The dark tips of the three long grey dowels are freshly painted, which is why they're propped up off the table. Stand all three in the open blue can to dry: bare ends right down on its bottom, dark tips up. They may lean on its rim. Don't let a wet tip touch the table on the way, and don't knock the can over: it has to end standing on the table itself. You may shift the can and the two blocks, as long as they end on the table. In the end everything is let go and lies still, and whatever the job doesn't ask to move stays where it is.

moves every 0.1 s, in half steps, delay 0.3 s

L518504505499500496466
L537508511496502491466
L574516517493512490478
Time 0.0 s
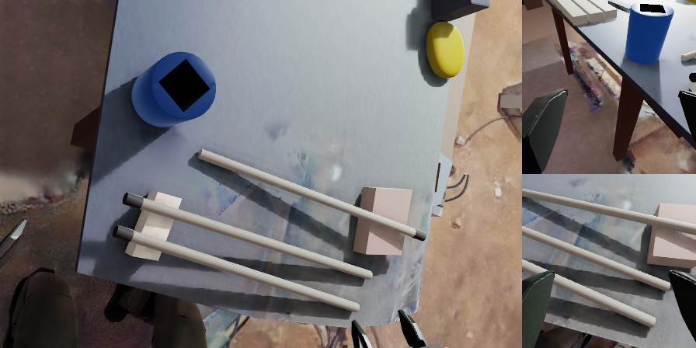C564 R622665199495558582600504503082e601662138 L494667245565528571574498433082e488677180

L601522524493522493500e506506513
L631526523492532498500e502508525
L652524521491540501500
L664520510492544506500
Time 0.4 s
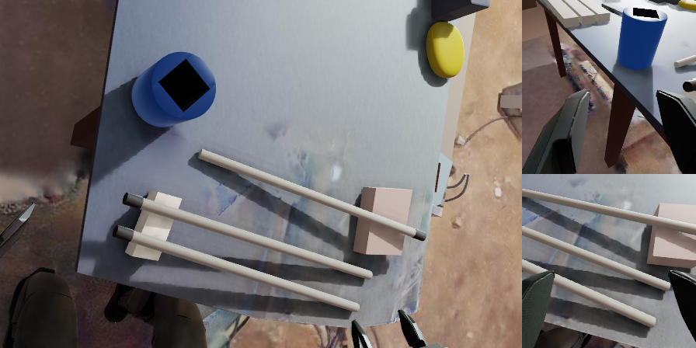C564 R622665199495558582600504503082e601662138 L502669248568526568572493431048e489678182

L662522504493546512500
L661522493493546519500
L660520486496546522500
L656520477496546527500
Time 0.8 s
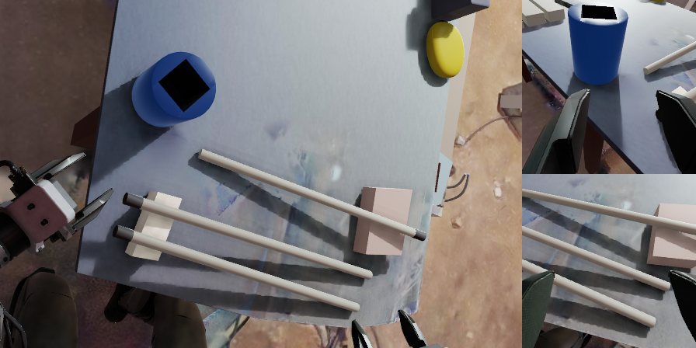C564 R622665199495558582600504503082e601662138 L527673252581529550555491417048e490679191

L651524470498546530500
L644528463504546538500
L639530459509546542500
L629532459516544545500
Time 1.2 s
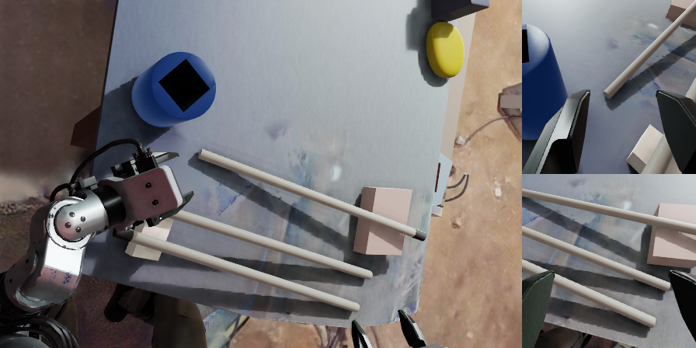C564 R622665199495558582600504503082e601662138 L558674250588541524527497404048e498678212

L622536463520542544500
L611538471529538546500
L605536480534536547500
L588530494537530540500
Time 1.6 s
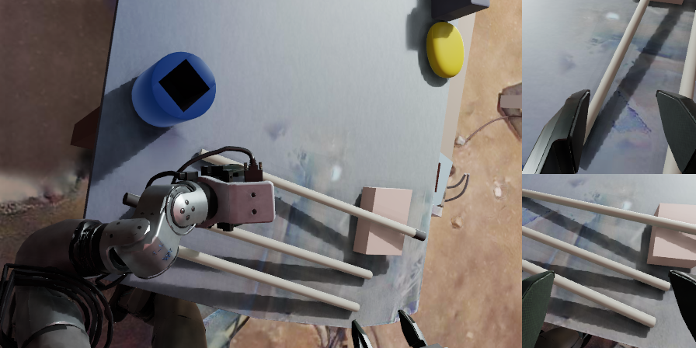C564 R622665199495558582600504503082e601662138 L582677243580560505499509400048e514670228

L574528503535524534500
L551522511529512521500
L539512512524504510500
L522500514516500502500
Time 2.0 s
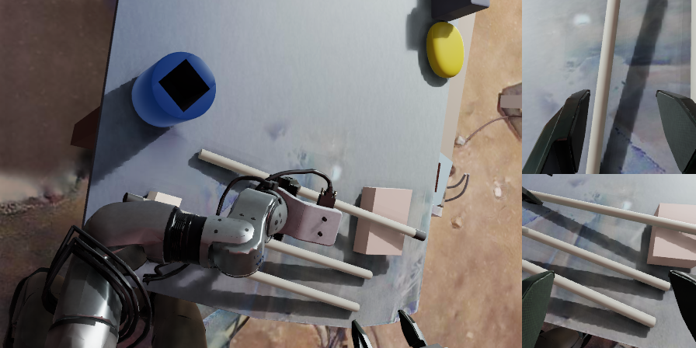C564 R622665199495558582600504503082e601662138 L598683241563577504475525406048e529659233

L515488512511500498500
L511480509508502497500
L510480508507500496500
L509480506507500496500
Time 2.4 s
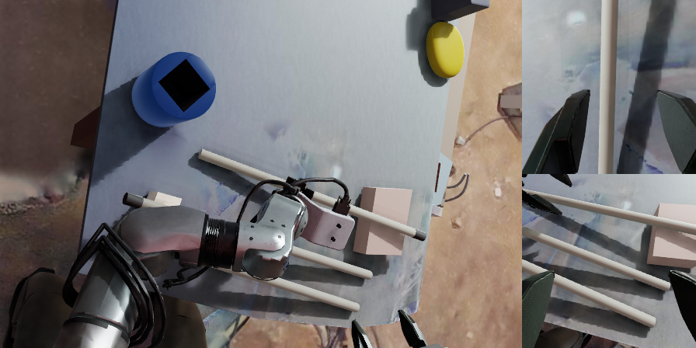C564 R622665199495558582600504503082e601662138 L602687241558581508471530409048e535656232

L509480506506500494500
L509482506505500497500
L508482504505500497500
L508484504
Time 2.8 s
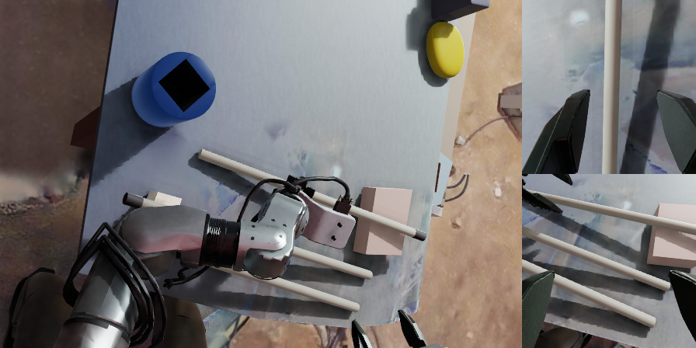C564 R622665199495558582600504503082e601662138 L602687241558581509472531409048e535656232

L508482504504502495500
L509482506504502495500
L509480503504502495500
L509482503505500497500
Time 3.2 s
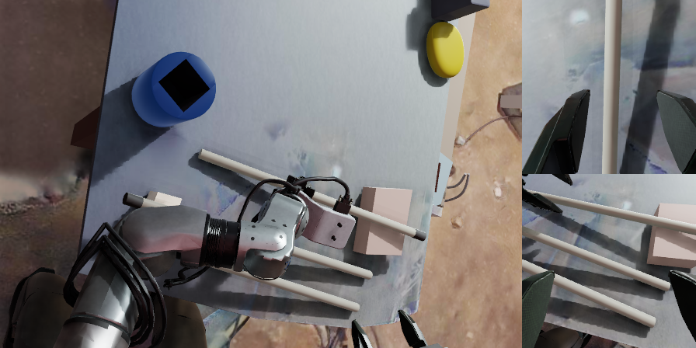C564 R622665199495558582600504503082e601662138 L602687241558581509472531409048e535656232

L508482504505500497500
L507482507505500497500
L509482506504500495500
L509482506504500495500
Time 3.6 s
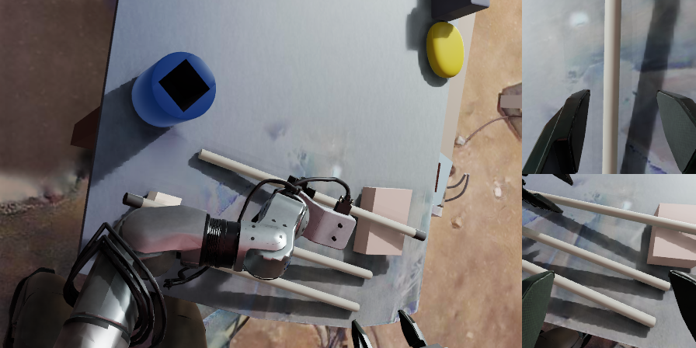C564 R622665199495558582600504503082e601662138 L602687241558581509471530409048e535656232

L520492508506500494500
L532504512507500493500
L544518516507500493500
L549528515507500496500
L544528516505500497500
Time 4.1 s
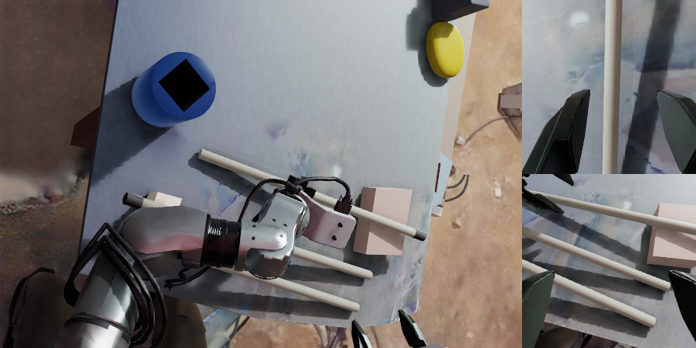C564 R622665199495558582600504503082e601662138 L604688242559580509472531409048e536656231

L536524514505500497500
L526508517507500496460
L522496512507502496460
L517486510507502496465
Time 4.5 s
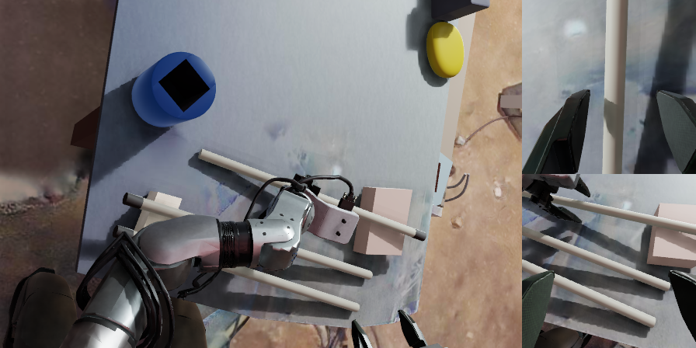C564 R622665199495558582600504503082e601662138 L610696243559580510472531409048e540657227

L515482504505502497485
L511482502505502497486
L509482503505502497486
L509482503505502497490
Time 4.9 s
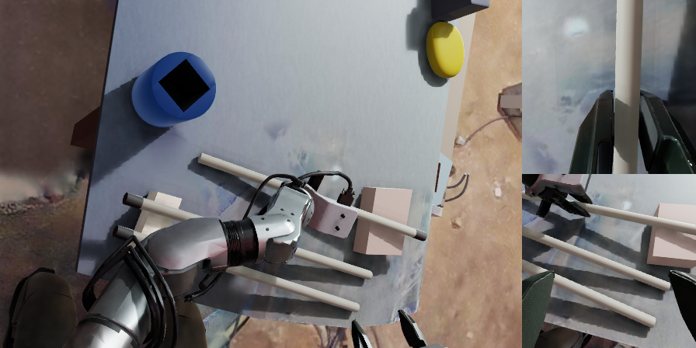C564 R622665199495558582600504503082e601662138 L611697244559580510473532409015e542657226

L509482503505502497490
L509482503
L509482503
L509482503
L508484502
L507488500
L504492499
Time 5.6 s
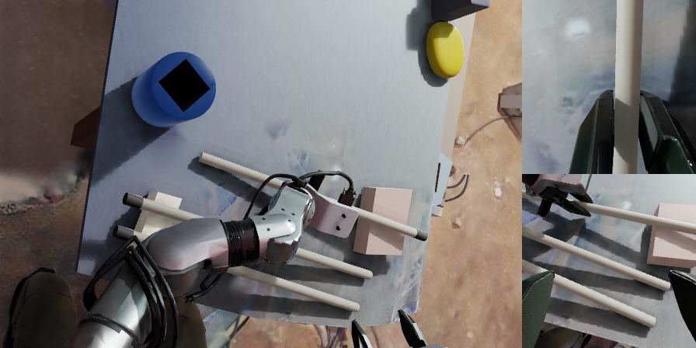C564 R622665199495558582600504503082e601662138 L612697244559580511472533410015e542656226

L504494499
L503494501
L503496501
L503494501
L503494501
L503494501
L503496501
L503494501
L502496499
L502496499
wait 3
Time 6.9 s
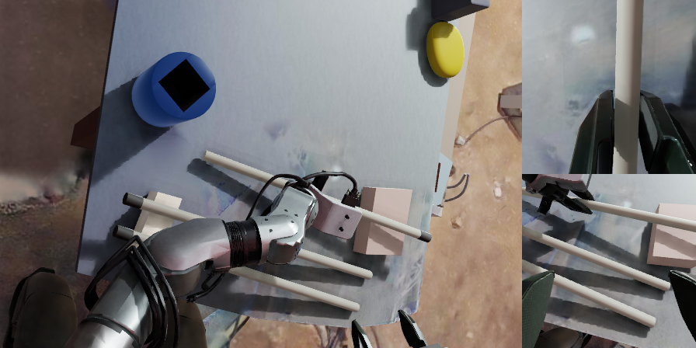C564 R622665199495558582600504503082e601662138 L613696244560579511472534410015e542656226

L501482502
L499468503
L494434502498498494490
L488412501498496489490
L473386503495490472490
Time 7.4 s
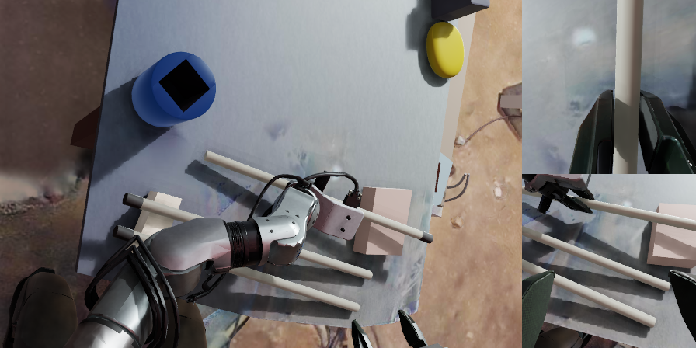C564 R622665199495558582600504503082e601662138 L613693244560579512472535410015e542655227

L465374502494486458490
L451370506493482447490
L443370512494480444490
L431376520495480443490
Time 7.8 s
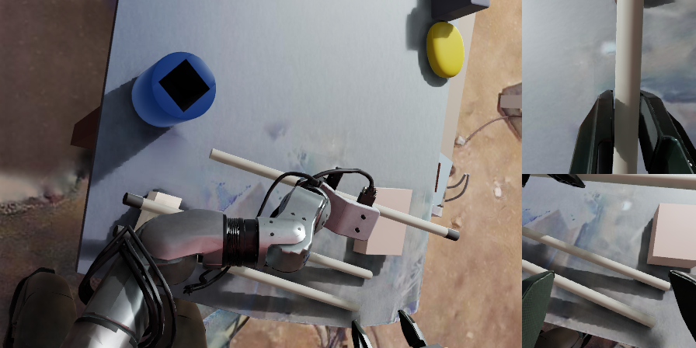C564 R622665199495558582600504503082e601662138 L610679246567573514479537409015e539654230

L425378524495480443490
L416386530495480443490
L410392531495480443490
L403402539495480443490
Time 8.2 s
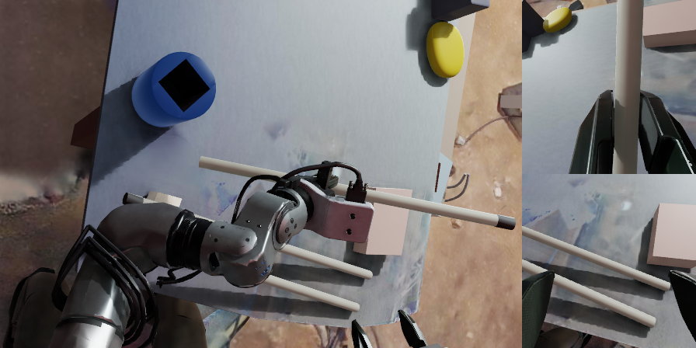C564 R622665199495558582600504503082e601662138 L600657248585549521502537407015e530659233

L401406540495480443490
L397414548496480445490
L397416550496482445490
L397426558496482445490
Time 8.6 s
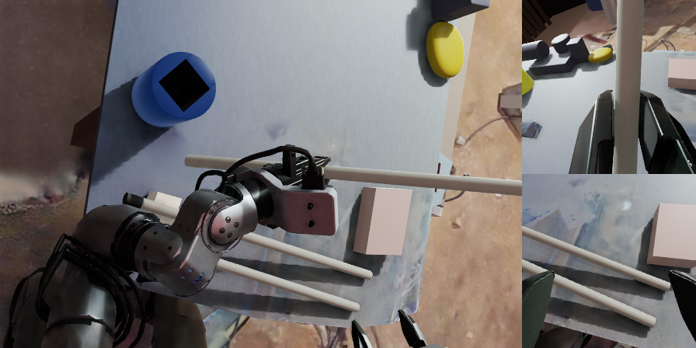C564 R622665199495558582600504503082e601662138 L584639254593518531525530408015e523664232

L398432564495482446490
L405448581495482446490
L412460595495482446490
L446484599497488456490
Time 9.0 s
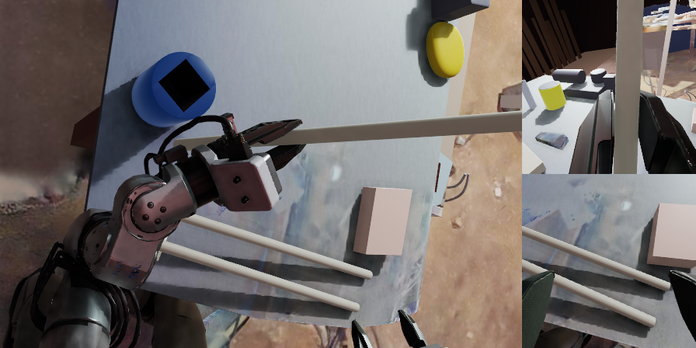C564 R622665199495558582600504503082e601662138 L566624264589487543545516412015e521667230

L475504599499492469490
L504512574502498484490
L517514551503500493490
L519508521
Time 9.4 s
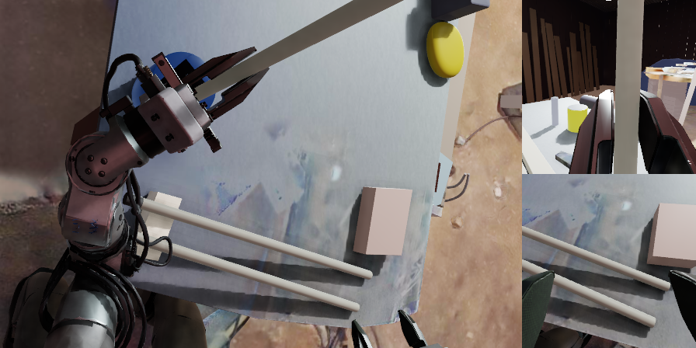C564 R622665199495558582600504503082e601662138 L552619281576464554557497418015e523668229

L517502503
L513496494
L514496493
L514498493
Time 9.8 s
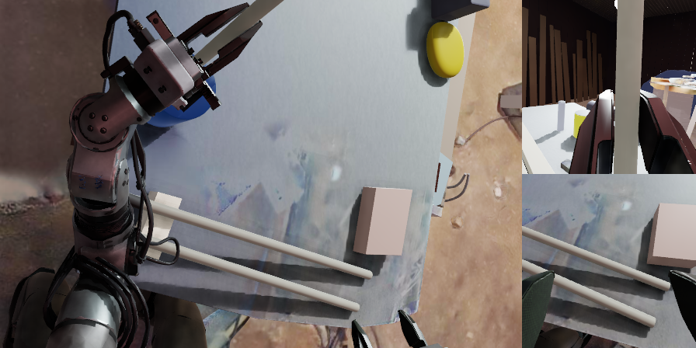C564 R622665199495558582600504503082e601662138 L552621290572460556559493419015e524668229

L514496493
L513496491
L513498491
L513496491
L513498491
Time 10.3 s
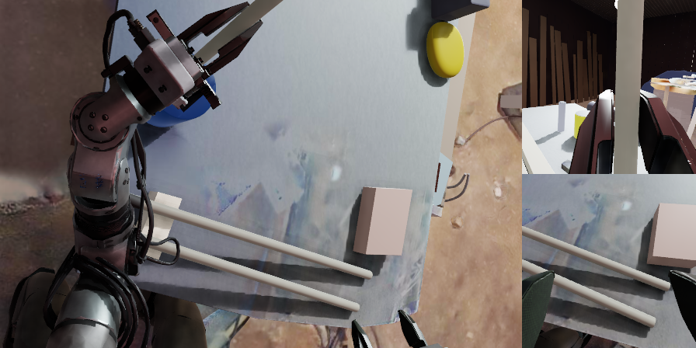C564 R622665199495558582600504503082e601662138 L552621290572460556559493419015e524668229

L514498493
L514498493
L513498491
L522506485503504505490
L529512478506504508490
L527530479506508508490
L520538484506510506490
L517560489504516502490
L518576490503522501490
L514586493502526499490
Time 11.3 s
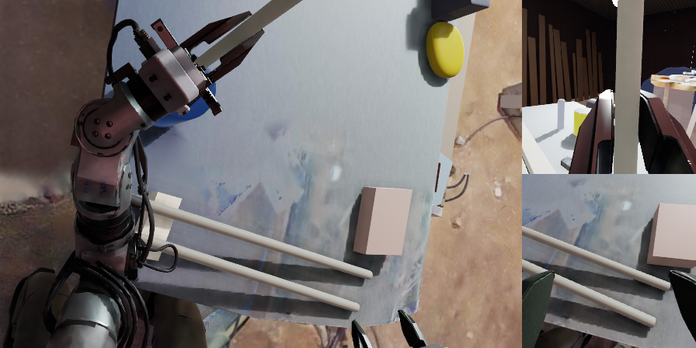C564 R622665199495558582600504503082e601662138 L553625288574461555559496419015e524670226

L512590497503526498490
L509582496503524498490
L508576494503520498490
L507556493503514498490
